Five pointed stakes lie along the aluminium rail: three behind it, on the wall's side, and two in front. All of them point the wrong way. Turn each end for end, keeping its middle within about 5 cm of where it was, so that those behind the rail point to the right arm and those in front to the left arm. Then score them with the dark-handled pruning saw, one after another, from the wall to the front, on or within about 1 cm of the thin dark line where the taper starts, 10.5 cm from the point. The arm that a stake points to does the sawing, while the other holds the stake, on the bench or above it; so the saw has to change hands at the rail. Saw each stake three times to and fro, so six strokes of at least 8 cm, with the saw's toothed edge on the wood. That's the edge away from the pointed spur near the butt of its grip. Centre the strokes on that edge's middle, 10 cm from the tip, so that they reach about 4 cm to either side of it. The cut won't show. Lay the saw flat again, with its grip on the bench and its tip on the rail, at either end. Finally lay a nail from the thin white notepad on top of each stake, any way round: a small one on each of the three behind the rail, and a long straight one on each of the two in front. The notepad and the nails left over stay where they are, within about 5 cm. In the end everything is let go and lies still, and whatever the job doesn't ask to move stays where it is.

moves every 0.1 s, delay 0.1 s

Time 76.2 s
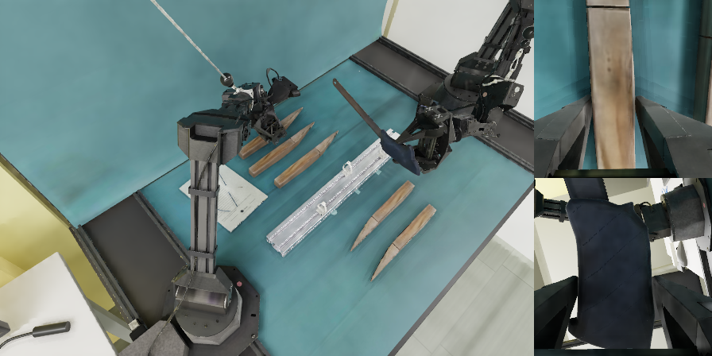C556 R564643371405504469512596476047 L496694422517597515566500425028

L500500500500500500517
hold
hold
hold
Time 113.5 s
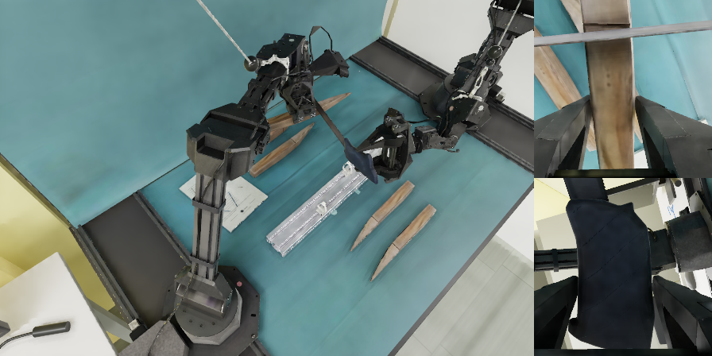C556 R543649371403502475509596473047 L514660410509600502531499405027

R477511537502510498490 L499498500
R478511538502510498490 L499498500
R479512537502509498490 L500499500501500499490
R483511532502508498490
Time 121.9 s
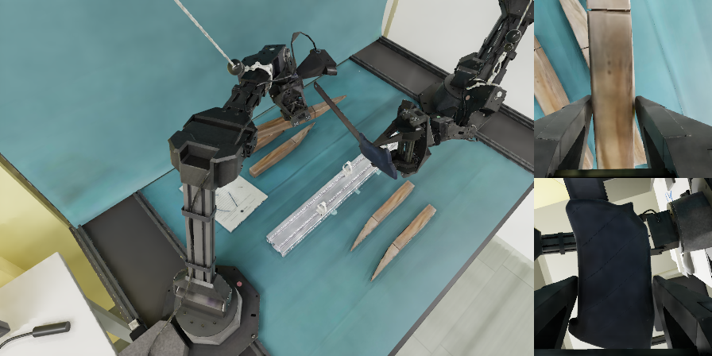C556 R553642368405504470512596474047 L514662408523597508540498409027

R540504513 L512515486497489506490
R540506515 L511515487497488506490
R538507514 L511515487497489506490
R531508512503500500490 L512520486496488507490
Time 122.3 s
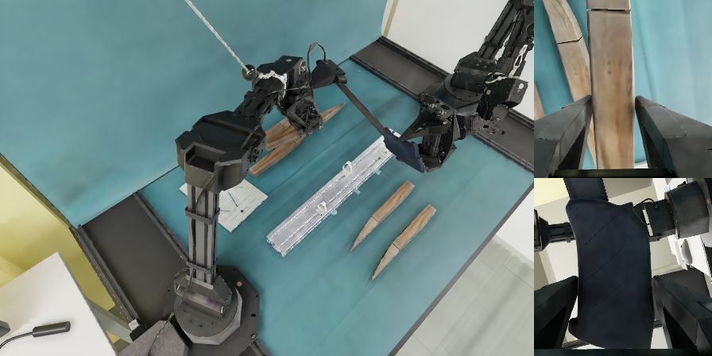C556 R568641371405504469512596473047 L518666404515599507554498416027

R525508511 L513527484495486508490
R514508509 L510538487496490507490
R506508506 L507545491497495505490
R500507506 L503542495498497503490
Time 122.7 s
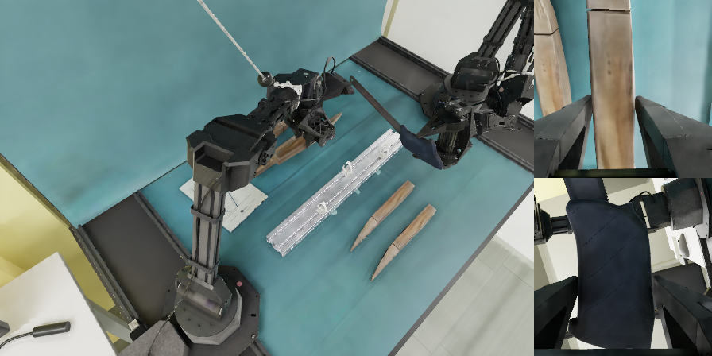C556 R576642373405503469512596473047 L521674400507600506566500425027

R500508505 L501537497498498502490
R500508505 L500533497
R500508504 L501529497
R500507503 L501526497
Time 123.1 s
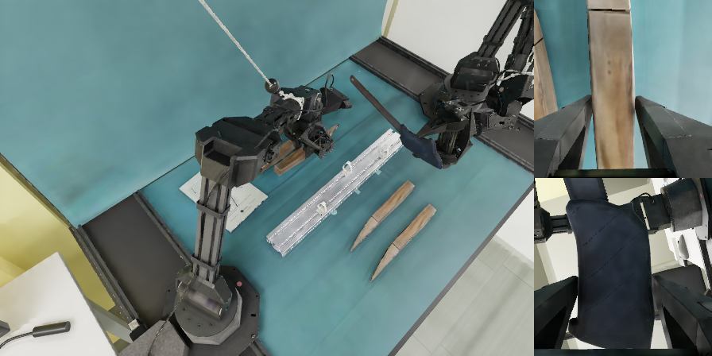C556 R576642374405504469512596474047 L521684399506600505567500426027

R500506502 L501522497
R499504501 L501519497
R499503500 L501515496
R499502500 L501514496
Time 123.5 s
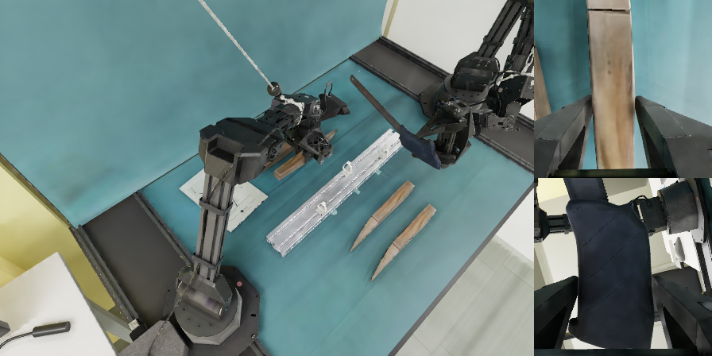C556 R576643374405504469512596475047 L521689399506600506567500426027

L501515496
L501516497
L501516497
L501514496
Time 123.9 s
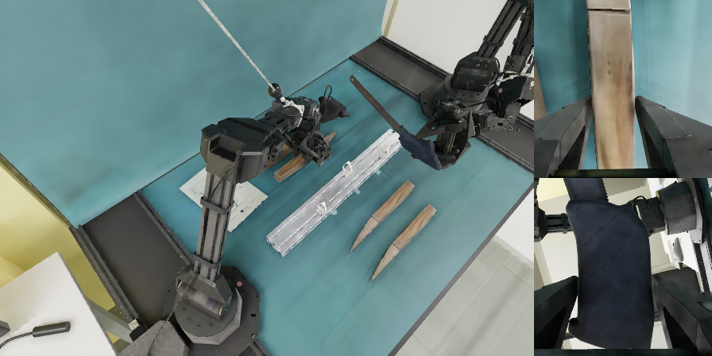C556 R576643374405504469512596476047 L521691399506600506567500426027

L501511496
L501509496
L501509496
L501509496
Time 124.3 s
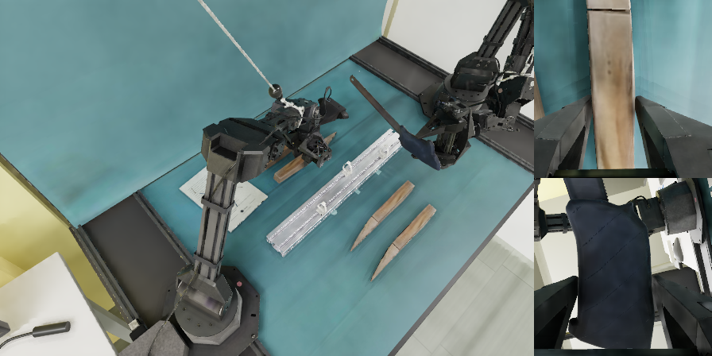C556 R576643374405504469512596476047 L521692399506600506568500426027

L501507496
L501505496
L501502497
hold
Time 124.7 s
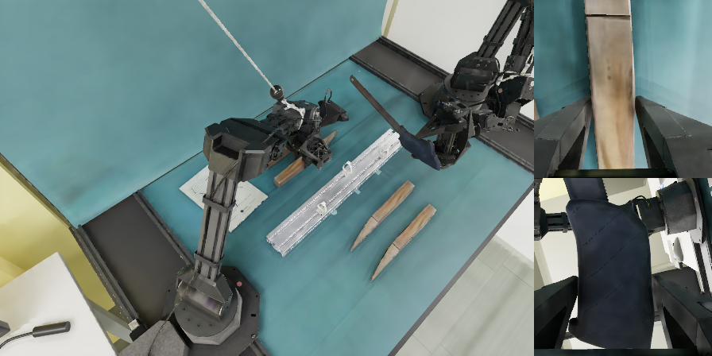C556 R576643374405504469512596476047 L521694399505600504567500426027

hold
hold
hold
L499500501500500500539
L499500501500500500539
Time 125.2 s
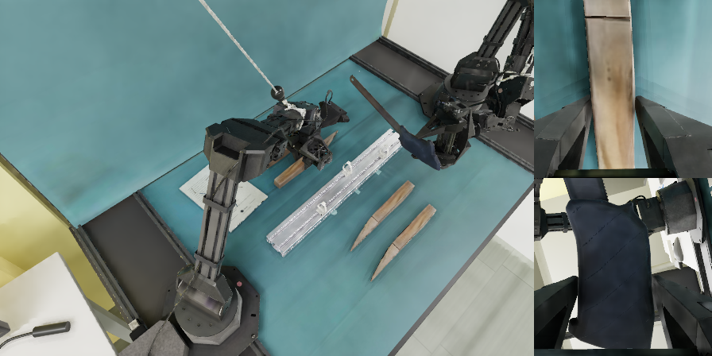C556 R576643374405504469512596476047 L522694398505600504567500426030

L499500501500500500532
L499500501500500500512
hold
hold
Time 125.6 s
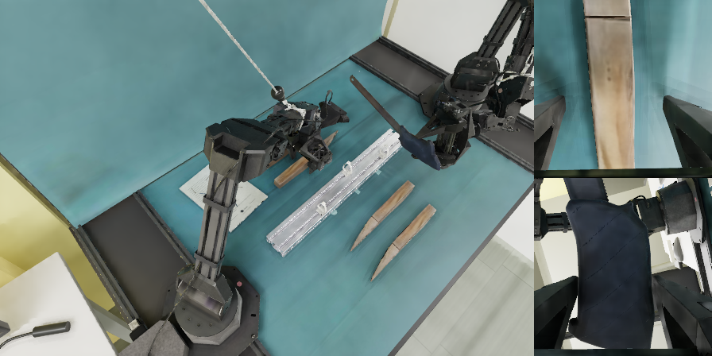C556 R576643374405504469512596476047 L522694398505600504567500426064

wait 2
L500495500
L499490500
L499478500501499499500
L500465502503498498500
L503459504507494496500
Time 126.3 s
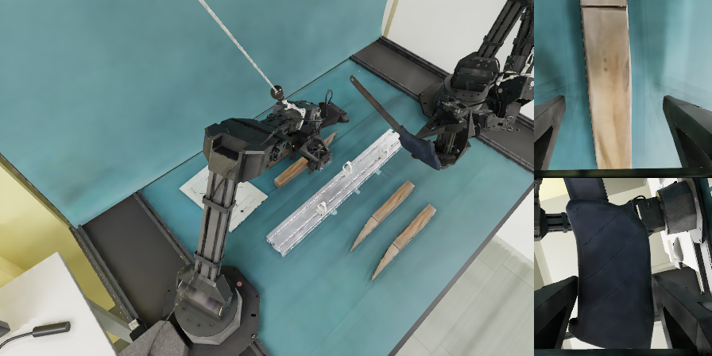C556 R576643374405504469512596476047 L521692397504600502567499426064

L504460505510489493500
L505464504512487491500
L505468503513485490500
L506470503513484488500
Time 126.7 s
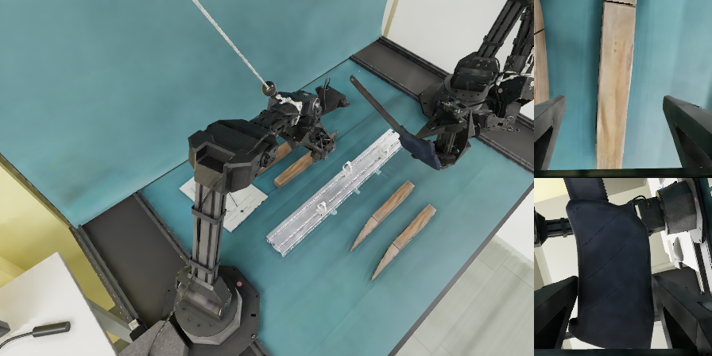C556 R576643374405504469512596476047 L522681398510599514577501436064

L506471502513484488500
L507471501512485487500
L507471501512486487500
L507471501511486486500
